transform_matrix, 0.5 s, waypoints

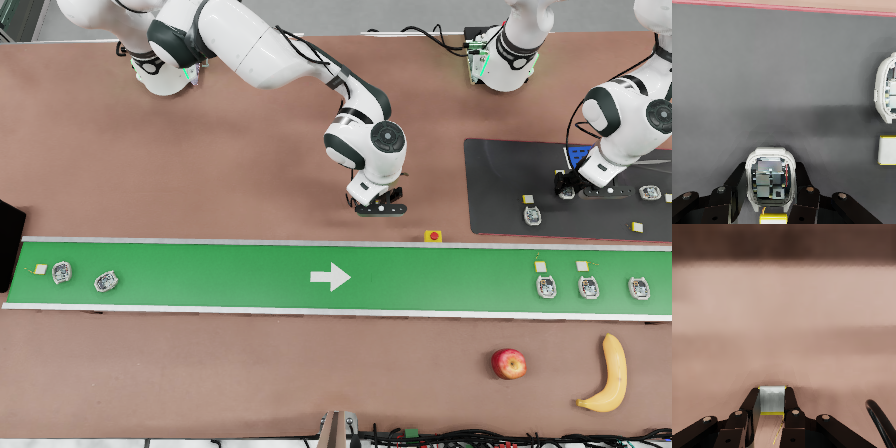R 433 115 16, 1 0 -100, 1 -100 0, 24. L 393 653 16, 0 0 -100, 1 -100 0, 42. Camera 859 22 1055, -33 -1 -94, 0 100 -2
right matrix: 1.000 0.013 0.006 0.433 0.013 -1.000 -0.004 0.115 0.006 0.004 -1.000 0.016; gripper: 0.024
left matrix: 1.000 0.013 -0.003 0.393 0.013 -1.000 -0.004 0.653 -0.003 0.004 -1.000 0.016; gripper: 0.042

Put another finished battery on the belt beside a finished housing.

right matrix: 1.000 0.013 -0.002 0.431 0.013 -1.000 0.003 0.114 -0.002 -0.003 -1.000 0.017; gripper: 0.038
left matrix: 1.000 0.014 -0.003 0.394 0.014 -1.000 -0.003 0.653 -0.003 0.003 -1.000 0.016; gripper: 0.058
